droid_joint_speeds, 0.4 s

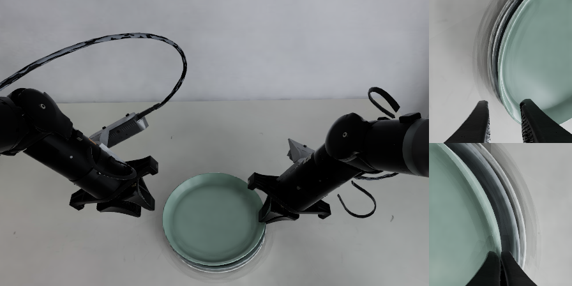R joints 23 106 -59 37 40 3, 299 -68 55, 5 47 -88, -8 -88 -47, 4. L joints -13 90 -56 -38 52 2, 285 134 104, 5 -46 -89, 13 -88 46, 23. Camera 12 10 523, 70 2 -71, 2 -100 -1

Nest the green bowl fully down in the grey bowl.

[-0.01, -0.01, -0.01, 0.00, 0.02, -0.01, 0.80, 0.00, 0.00, 0.00, 0.00, 0.00, 0.00, 0.74]
